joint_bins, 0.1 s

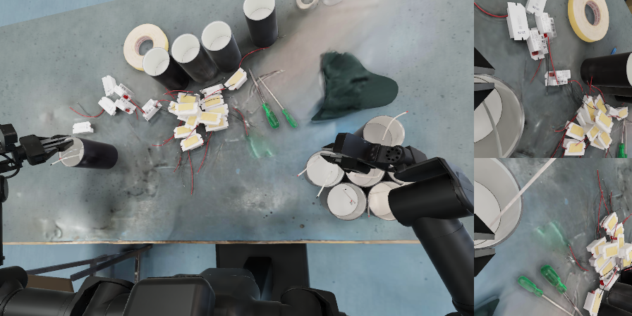R joints 68 -79 -71 -123 -46 31 60, 365 -335 172, 22 60 -77, 94 -34 1, 10. L joints 41 98 41 -75 50 16 -70, 473 514 202, 37 -53 -76, -82 -57 0, 9. Camera 284 -228 909, 12 20 -97, -6 -98 -21

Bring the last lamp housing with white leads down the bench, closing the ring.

129 128 129 129 128 127 127 0 128 128 128 128 128 128 128 0
